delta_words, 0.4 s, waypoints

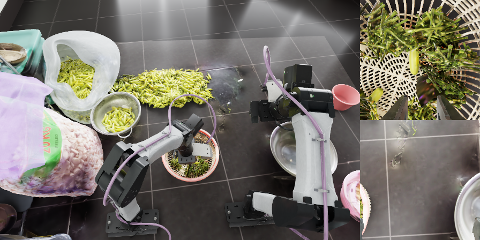R 278 583 377, -4 89 46, 100 0 8, 90. L 28 814 297, 22 97 -7, 0 -7 -100, 24. Camera 892, -2 86 52, 100 2 0

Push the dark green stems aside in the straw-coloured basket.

R right 0 L right 10 down 19 away 9 tipaway 3 ccw 1 tipright 1 open 1
